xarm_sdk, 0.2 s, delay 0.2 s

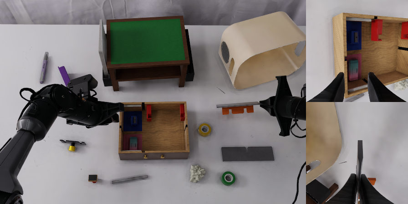R 431 -312 96, 49 36 -80, -82 -12 -56, 4. L 355 129 146, 20 -45 -87, 3 -89 46, 27. Camera -9 8 972, 45 1 -89, 2 -100 0
right.set_servo_cartesian([431.3, -311.9, 96.3, -145.0, 14.0, -72.4])
right.set_gripper_position(32)
left.set_servo_cartesian([354.7, 129.4, 145.8, 151.9, -9.4, 7.0])
left.set_gripper_position(231)

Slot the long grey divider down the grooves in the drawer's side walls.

right.set_servo_cartesian([429.6, -308.7, 102.0, -144.2, 10.4, -70.4])
right.set_gripper_position(0)
left.set_servo_cartesian([354.7, 116.8, 146.1, 149.0, -6.8, 8.1])
left.set_gripper_position(236)
